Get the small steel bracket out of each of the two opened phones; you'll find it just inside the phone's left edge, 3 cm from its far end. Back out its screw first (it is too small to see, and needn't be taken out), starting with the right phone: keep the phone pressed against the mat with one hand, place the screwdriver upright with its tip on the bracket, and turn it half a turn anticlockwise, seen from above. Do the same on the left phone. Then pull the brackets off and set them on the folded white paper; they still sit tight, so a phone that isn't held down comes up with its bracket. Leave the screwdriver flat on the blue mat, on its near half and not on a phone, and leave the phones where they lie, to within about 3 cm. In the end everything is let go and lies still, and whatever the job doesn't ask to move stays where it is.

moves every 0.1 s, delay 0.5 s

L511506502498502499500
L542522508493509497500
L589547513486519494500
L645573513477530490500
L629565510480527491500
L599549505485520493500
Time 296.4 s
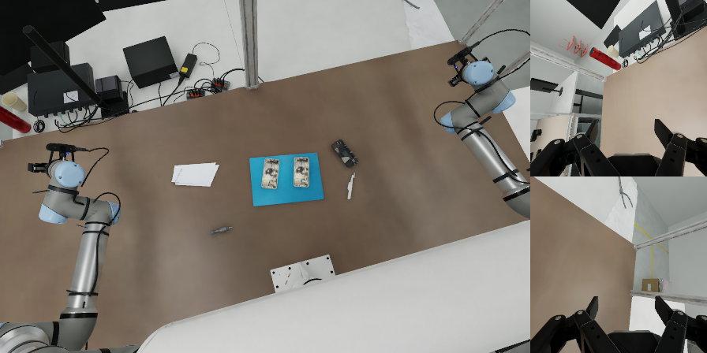C572 R719765456546570555567432531087 L297768350430564532571569518087

L631561494480527491500
L602546493485521493500
L657567476476533489500
L627553477481527491500
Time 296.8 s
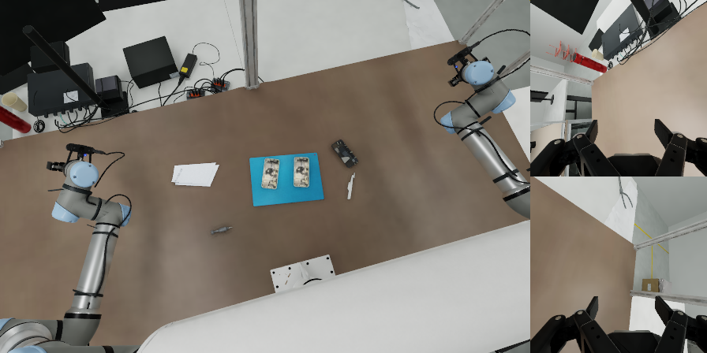C572 R719765456546570555567432531087 L315777353437570534575567501087

L598540480485521493500
L636550459480529490500
L608538466484523492500
L658550437477535487500
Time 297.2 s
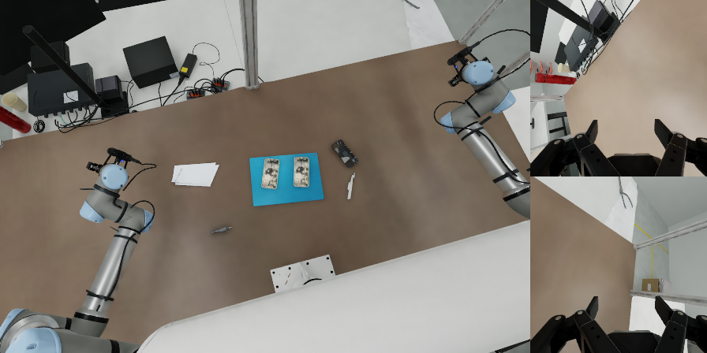C572 R719765456546570555567432531087 L343791352449579534577560476087

L626538446481528490500
L595528457486521492500
L621530433482528489500
L593522446486522491500
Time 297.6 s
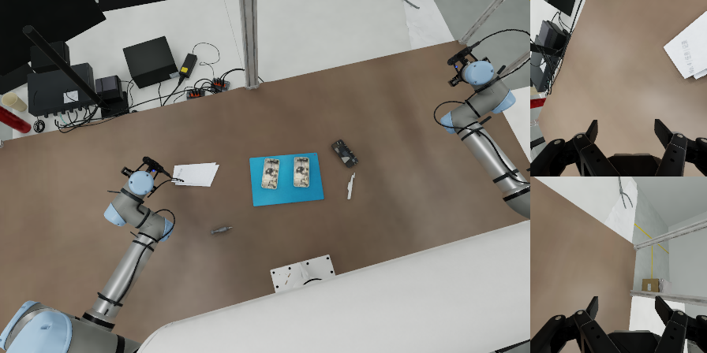C572 R719765456546570555567432531087 L373803346462587530572549451087

L626524418481530488500
L598517433485524490500
L612515416482528488500
L582509435486521491500
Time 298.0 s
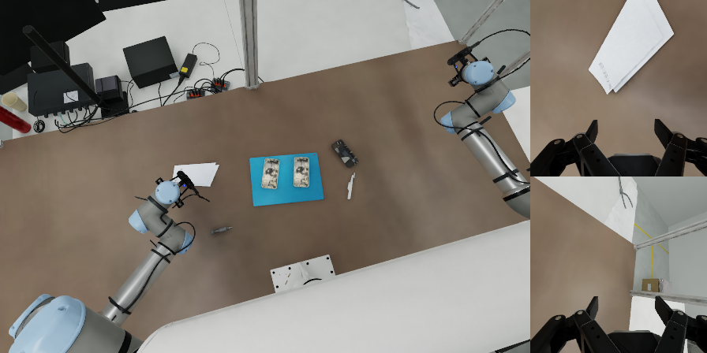C572 R719765456546570555567432531087 L403813334476594523562533429087

L583506430486522490500
L567503440489518492500
L549502455492514494500
L531500470495509496500
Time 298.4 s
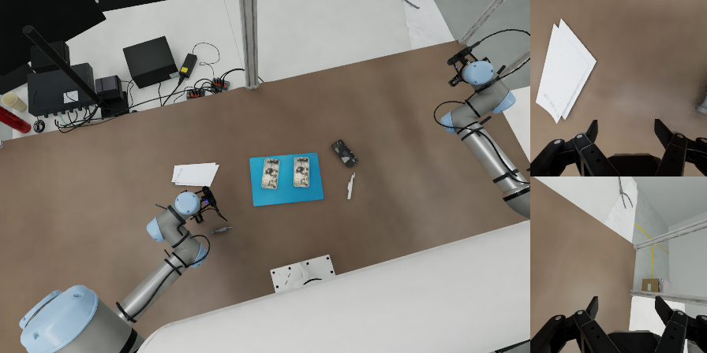C572 R719765456546570555567432531087 L429819317488598514547518413087

L517500483497505498500
L508500492498502499500
L504500496
L502500498
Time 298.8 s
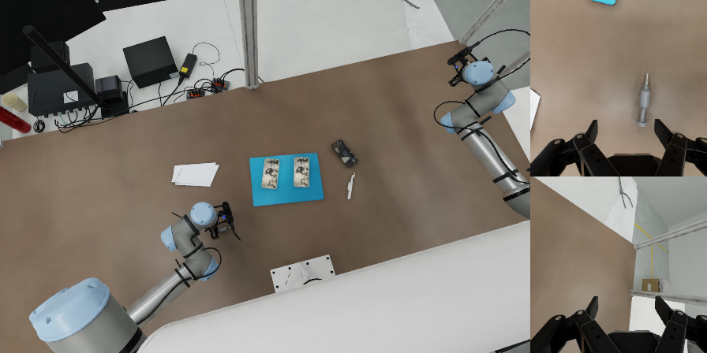C572 R719765456546570555567432531087 L448821301497600503531504405087

L502499499
hold
hold
hold
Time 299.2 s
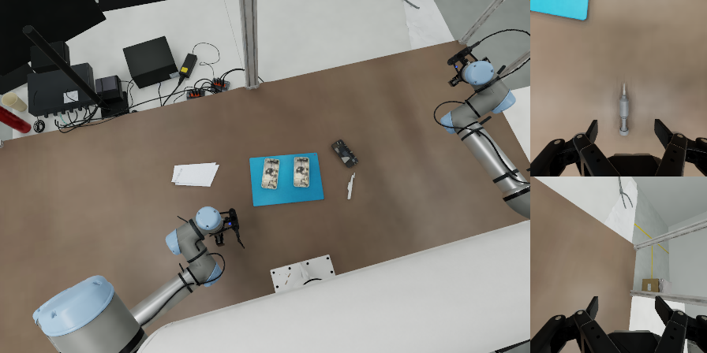C572 R719765456546570555567432531087 L454821296500600500526500403087

hold
hold
L503502502501500500460
L506504504501500500460
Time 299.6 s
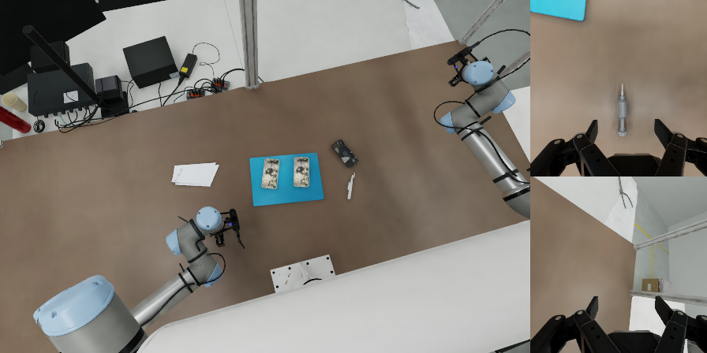C572 R719765456546570555567432531087 L454821295500600499526500403087

L508506505500500500460
L509508505
L509508505500500500460
L509508504500500500470
L508507503500500500483
L506508503500500500485
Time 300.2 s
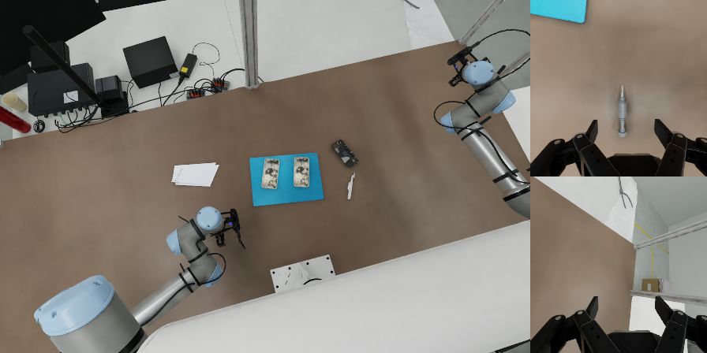C572 R719765456546570555567432531087 L455821295500600500526500403082

L504508502500500500493
L503508502
L502508501
L501508501
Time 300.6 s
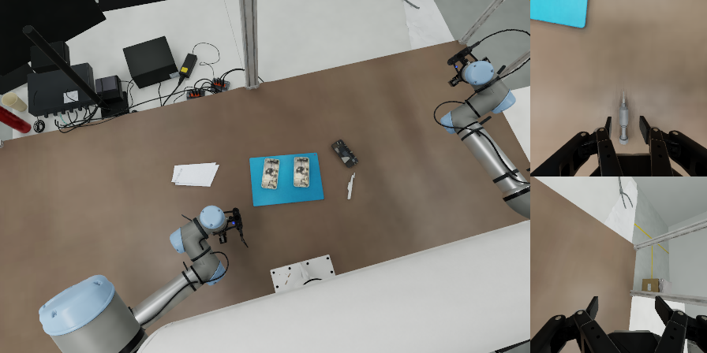C572 R719765456546570555567432531087 L457822297500600500526500403043

L501508501
L501507501
L501506501
L501506501
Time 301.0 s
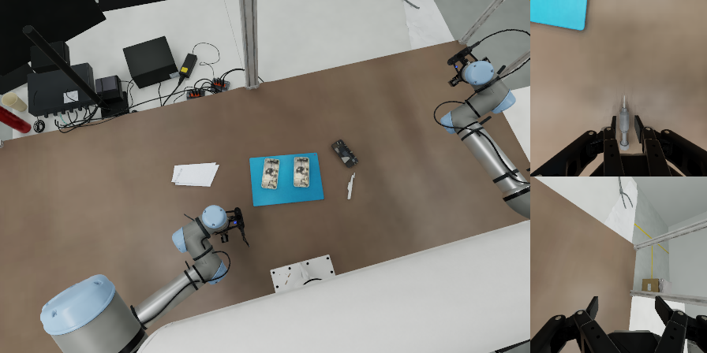C572 R719765456546570555567432531087 L459824297500600500526500403032

L500506500
L500506500
L500506500
L500505500
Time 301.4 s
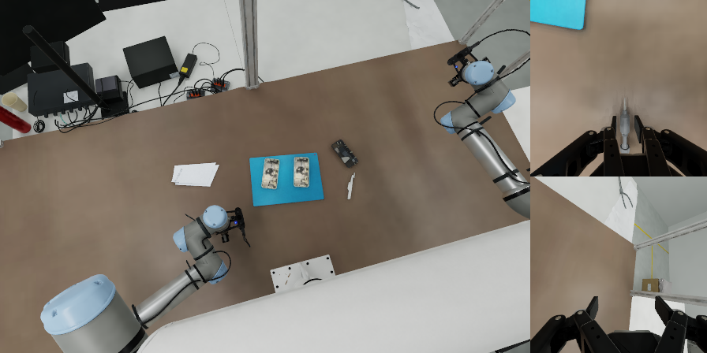C572 R719765456546570555567432531087 L459825297500600500526500403032

L500505501
L500505501
L501505501
L501506500
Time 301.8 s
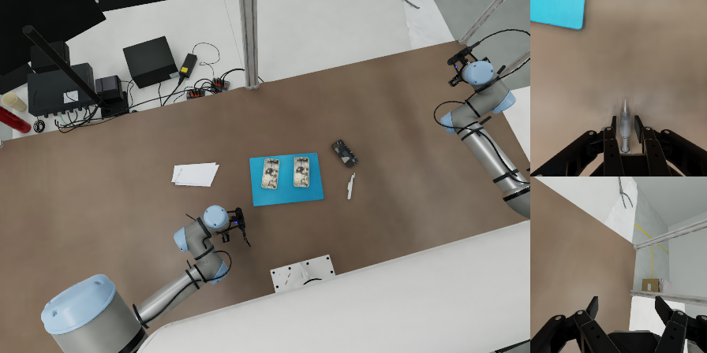C572 R719765456546570555567432531087 L460827297500600500526500403032

L500505500
L500504500
L500503500
hold
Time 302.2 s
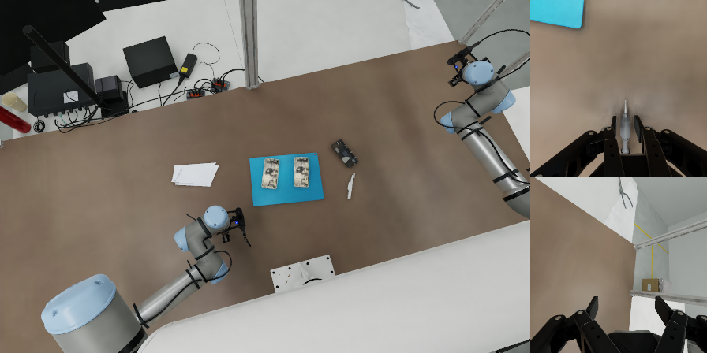C572 R719765456546570555567432531087 L460827298500600500526500403032

hold
hold
hold
hold
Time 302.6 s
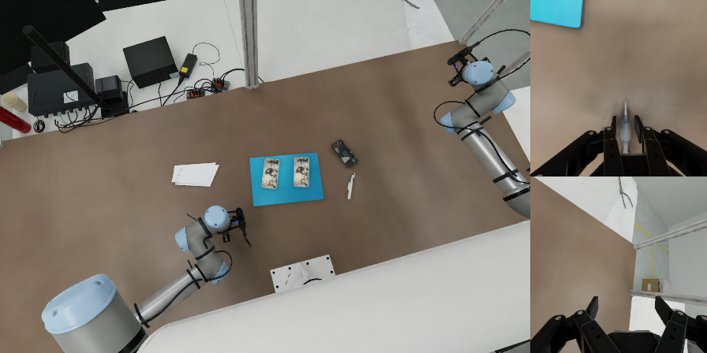C572 R719765456546570555567432531087 L460828298500600500526500403032

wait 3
L500499500500500500468
L500499500500500500468
L500499500500500500468
hold
L500499500500500500480
L500499500500500500484
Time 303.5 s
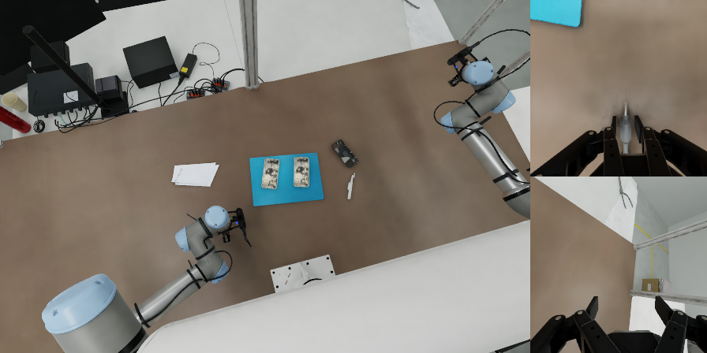C572 R719765456546570555567432531087 L460829298500600500526500403032

L500492500500500500484
L500485500500500500484
L499463500
L499443501
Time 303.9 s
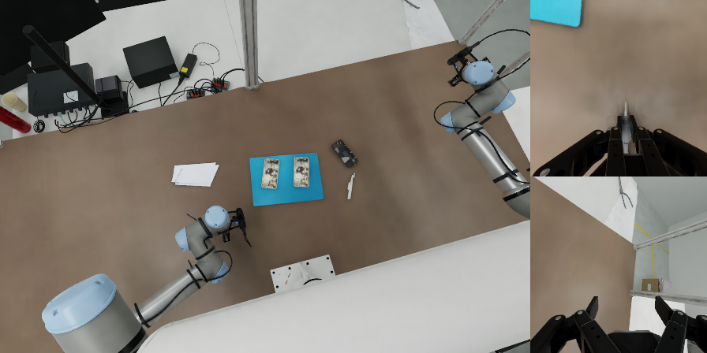C572 R719765456546570555567432531087 L460829298500600500526500403016

L499449501500480500490
L499461500500460500490
L498477500500442500490
L498489500500429500490
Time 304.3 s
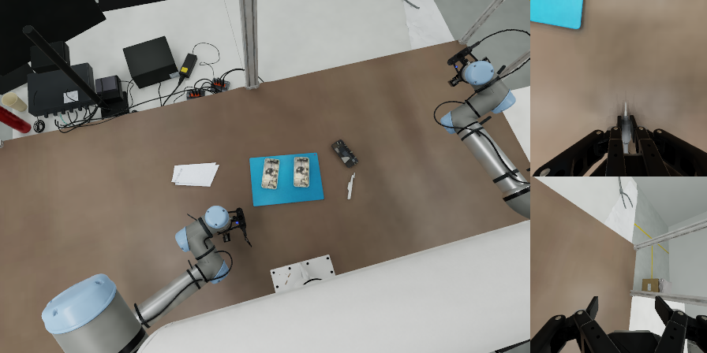C572 R719765456546570555567432531087 L460827298500600500526500403016

L499495500500423500490
L499498501500420500490
L499499501500418500490
L499500501500418500490
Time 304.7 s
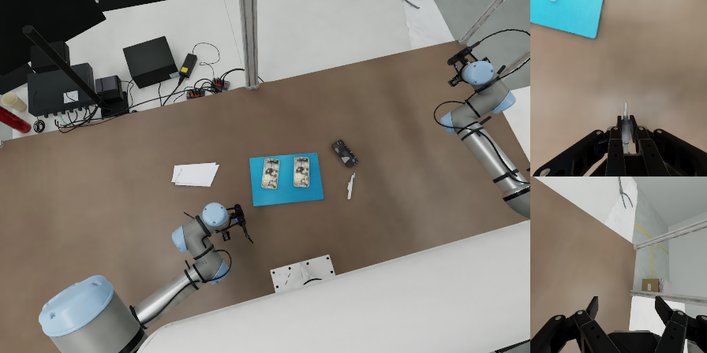C572 R719765456546570555567432531087 L460816298500600500538500408016

L499500501500417500490
L499500501500417500490
L499500501500417500490
L500500501500417500490
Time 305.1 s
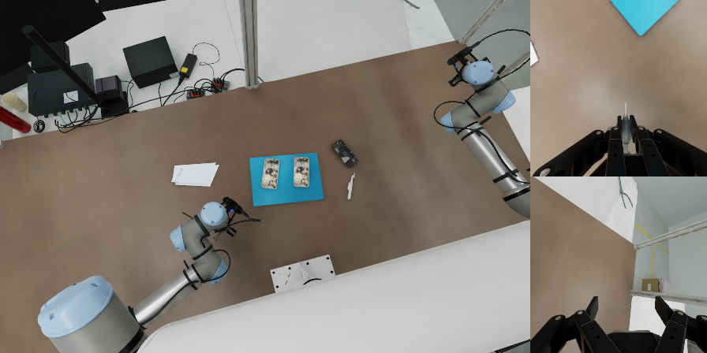C572 R719765456546570555567432531087 L460814297500600500585500447016

L500500501500418500490
L500500501500418500490
L500500500500438500490
L500500500500457500490
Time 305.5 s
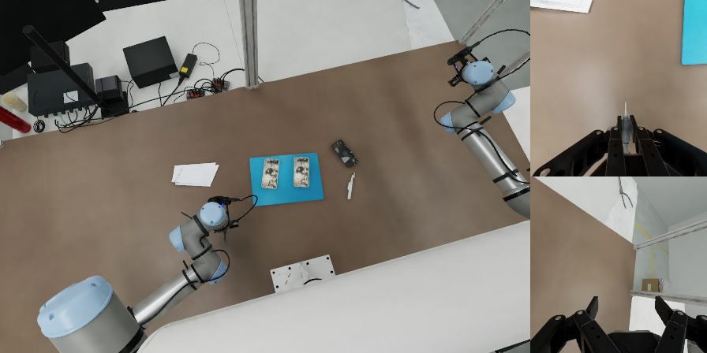C572 R719765456546570555567432531087 L460814297500600500599500513016

L500500500500476500490
L500500500500488500490
L500500500500494500490
hold
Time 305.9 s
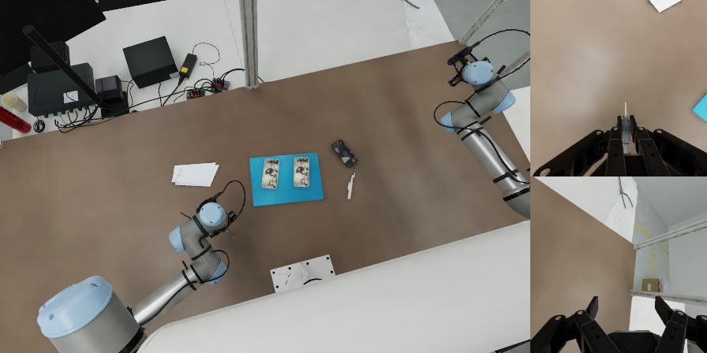C572 R719765456546570555567432531087 L460814298500600500568500573016

hold
hold
hold
hold
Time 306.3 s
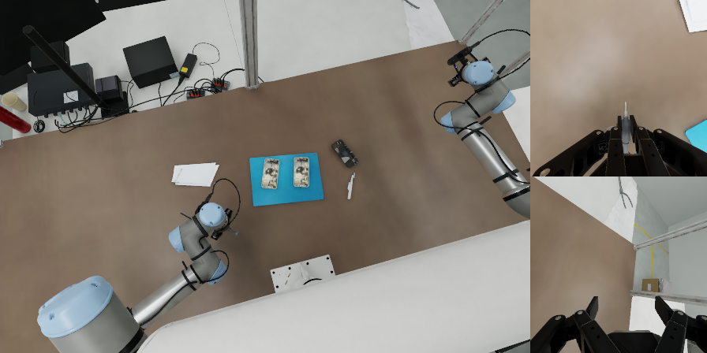C572 R719765456546570555567432531087 L460814298500600500546500589016

L503501502501500499490
L511501510502496496490
L522502521503491491490
L534502534504484486490
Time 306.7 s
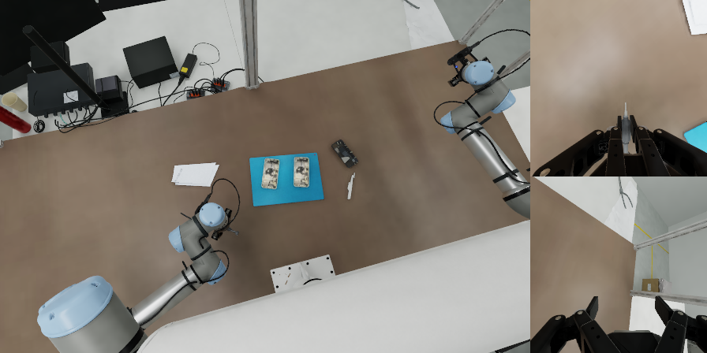C572 R719765456546570555567432531087 L460814298500600500543500590016

L546499548504478480490
L556495559504473475490
L562490567503470471490
L564483571501469468490
L563476571499469467490
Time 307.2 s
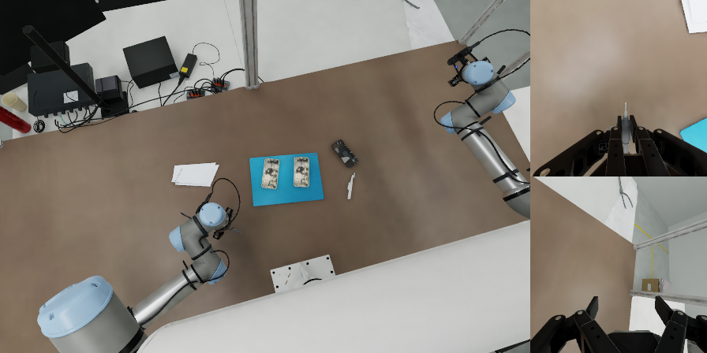C572 R719765456546570555567432531087 L462814300503600501541498591016

L559470568496471466490
L553466563495474467490
L546465555493478469490
L537466547493482473490
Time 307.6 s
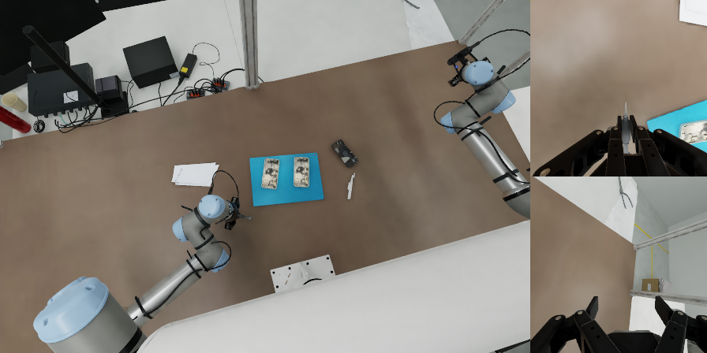C572 R719765456546570555567432531087 L475813312521597507520489597016

L528470537493487478490
L519477527495491484490
L511484517497494490490
L506490510498497494490
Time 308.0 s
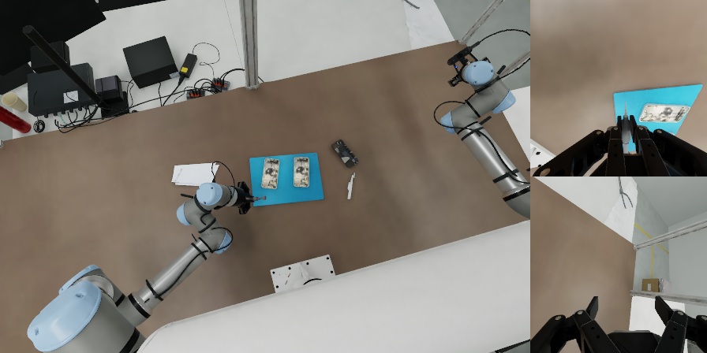C572 R719765456546570555567432531087 L491807328545588513492489599016

L502495506499498497490
L500497504
L499499503
L499499502
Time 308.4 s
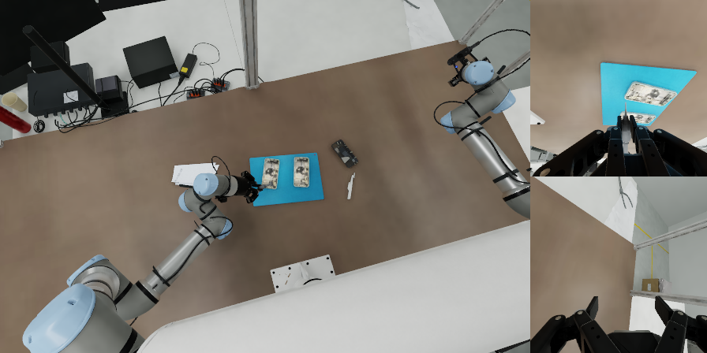C572 R719765456546570555567432531087 L499800337560579515478498598016

L499500502
hold
hold
hold
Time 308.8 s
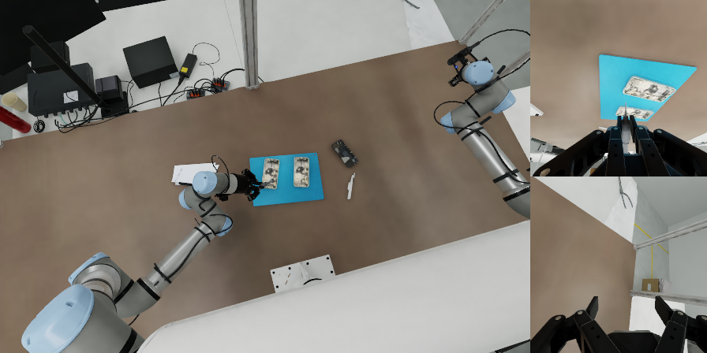C572 R719765456546570555567432531087 L500798339562577515476500597016

hold
hold
hold
R483504503500497501500
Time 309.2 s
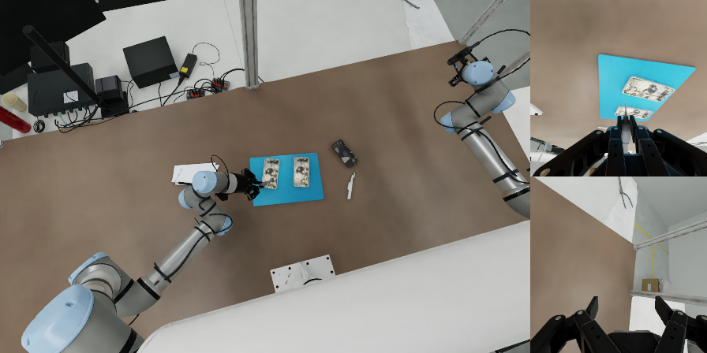C572 R719765456546570555567432531087 L500798339563576515476500597016

R437515509499489505500
R365532513497476511500
R372530512497478511500
R397525508497482509500
R343536496495473514500
R374529494496478511500
R397523493496482509500
R329537471493470515500
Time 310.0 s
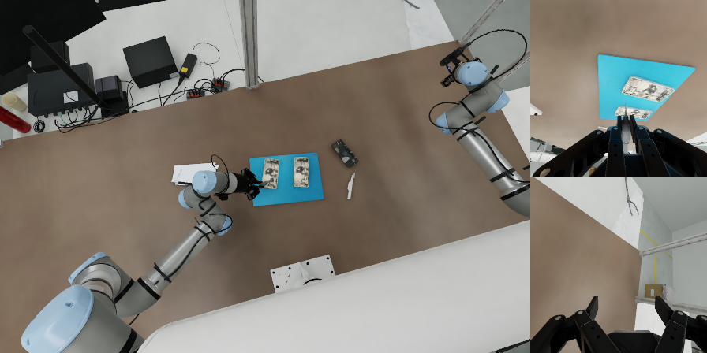C572 R706768458538572558567435536087 L499798339563576516476500597016

R360530473494476512500
R385525476495480510500
R317536439491468516500
R352528447492473513500
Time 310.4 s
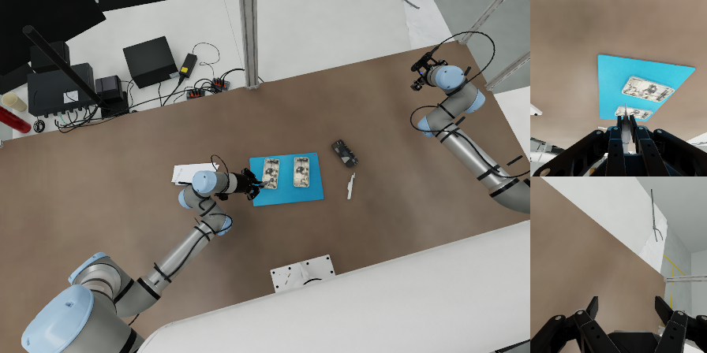C572 R674776459520577561564443551087 L499798339562577515476500597016

R379523454493478511500
R319529407489466518500
R355522421491472514500
R383517433492478512500
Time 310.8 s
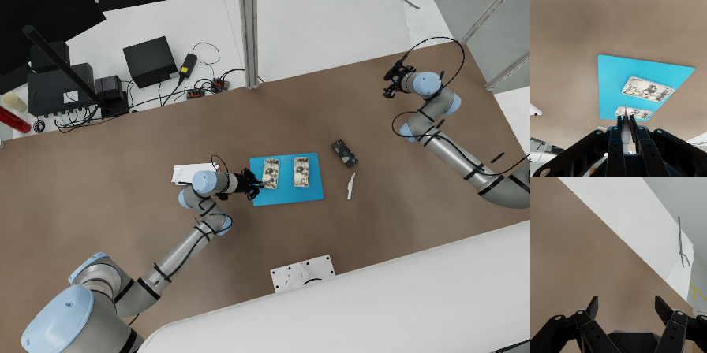C572 R642783454500580560558451565087 L499798339562577516476500597016

R334518381487466518500
R370513401489473514500
R395510418491478512500
R360506367487468517500
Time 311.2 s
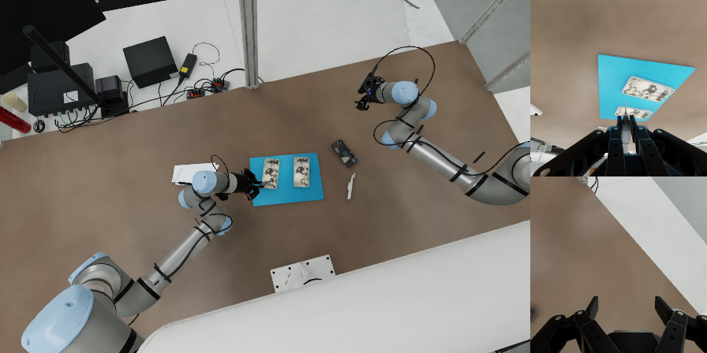C572 R605790441478583552546462580087 L500798339562577515476500597016

R392503392490475514500
R414501411492480511500
R392495367488472515500
R417495394490478512500
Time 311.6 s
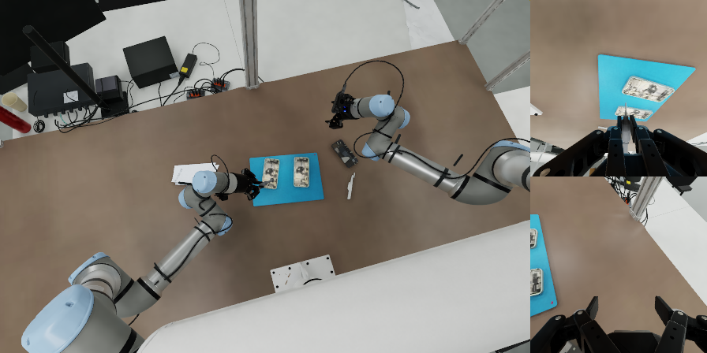C572 R570794419457582537530475592087 L500798339562577515476500597016

R435495414492482510500
R423488383489476513500
R443490409492482510500
R435484386490477512500
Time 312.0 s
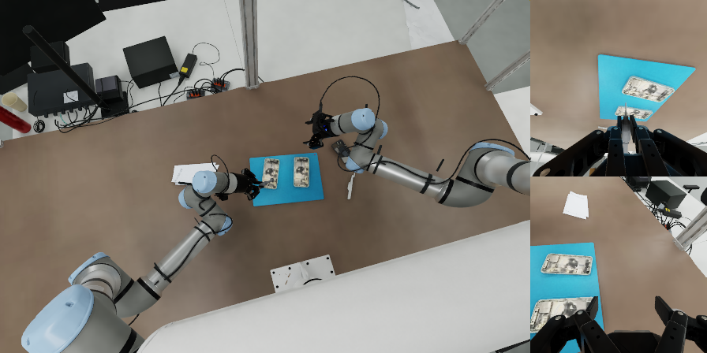C572 R543795395441579519512485598087 L500798339562577515476500597016

R445484398491480511500
R460487422493485508500
R474491448495490506500
R486495471497495503500
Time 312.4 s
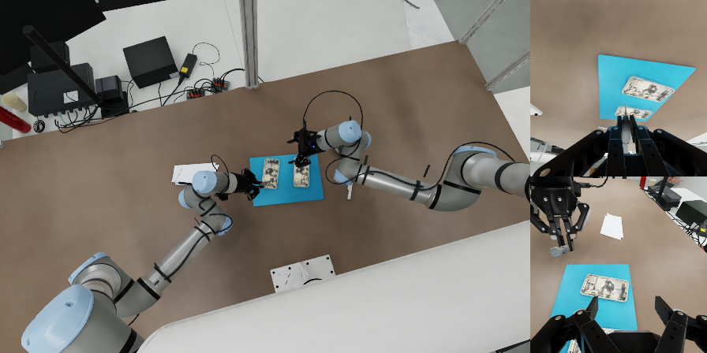C572 R524794370432573502495493600087 L500798339562577515476500597016

R493498485499497502500
R496499493
R498500496
R499500498
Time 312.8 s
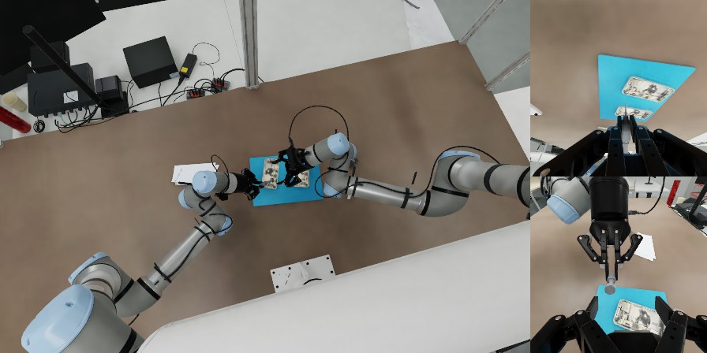C572 R510790347427566485479499598087 L500798339562577515476500597016

hold
hold
hold
hold
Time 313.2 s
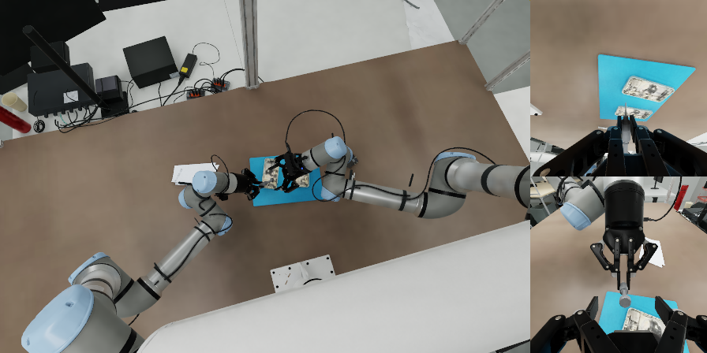C572 R508789342426564482476500597087 L500798339563577515476500597016

R496504500500501499460
R492507498500501499460
R489510497499501499460
R489509497
R489510497499500500460
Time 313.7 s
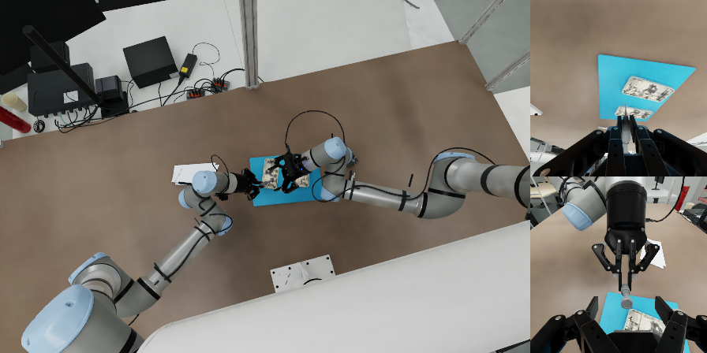C572 R508789341426564481475500597087 L500798339563577515476500597016

R489509497500500500469
R489509497500500500483
R489509497500500500485
R489508497500500500490
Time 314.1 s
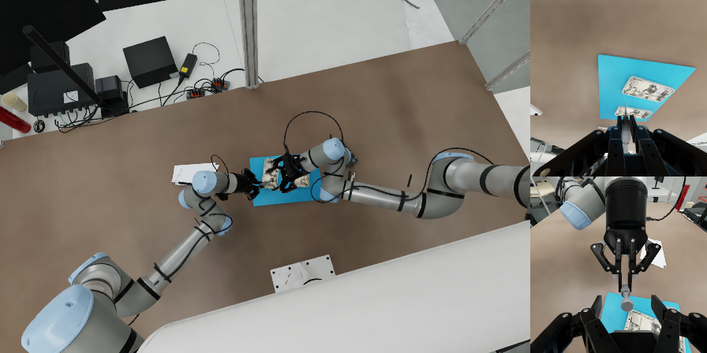C572 R506791341426565481476500597071 L500798339563577515476500597016

R492506498
R495504499
R498502500
hold
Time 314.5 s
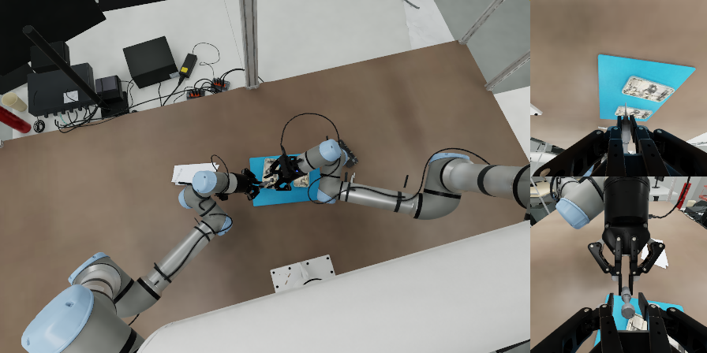C572 R504793340426565481476501597039 L500798339563577515476500597016

R500500500500500500468
R500499500500500500468
R500499500500500500468
hold
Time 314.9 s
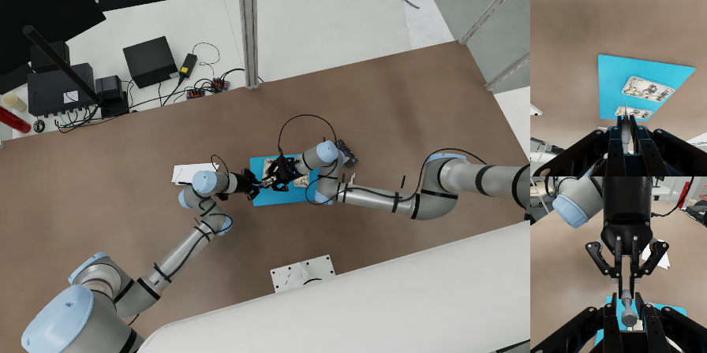C572 R502795339426565481476501597032 L500798339563577515476500597016

R500499500500500500477
R500499500500500500483
R500499500500500500483 L500499500500500500516
R500499500500500500484 L500499500500500500516
